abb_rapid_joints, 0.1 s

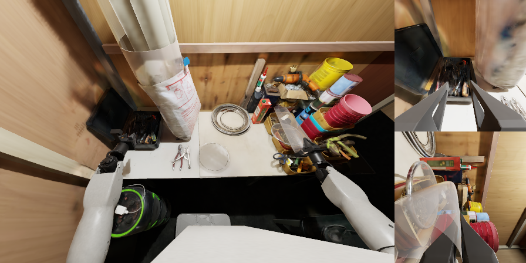R joints 15 -47 1 72 46 16 -30, 552 -602 214, 100 7 3, -3 0 100, 5. L joints -19 23 14 -107 24 20 5, 546 444 268, 95 3 -31, 3 -100 0, 44. Torso joints -97. Base. Head 0 56. Camera 160 59 872, 56 0 -83, 0 -100 0
T_ROB_R: MoveAbsJ [14.7,-47.3,1.1,72.3,45.9,15.6,-30.3], vmax, fine, tool0;
T_ROB_R: g_MoveTo 4.6;
T_ROB_L: MoveAbsJ [-18.6,22.9,14.4,-106.9,24.5,20.4,4.7], vmax, fine, tool0;
T_ROB_L: g_MoveTo 43.6;
Set_torso [-97.2];
Set_base [0.0,0.0,0.0];
Set_head [0.0,55.8];

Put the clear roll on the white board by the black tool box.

T_ROB_R: MoveAbsJ [17.2,-47.4,-1.5,76.1,44.6,14.9,-30.7], vmax, fine, tool0;
T_ROB_R: g_MoveTo 0.0;
T_ROB_L: g_MoveTo 44.5;
Set_head [0.0,55.7];
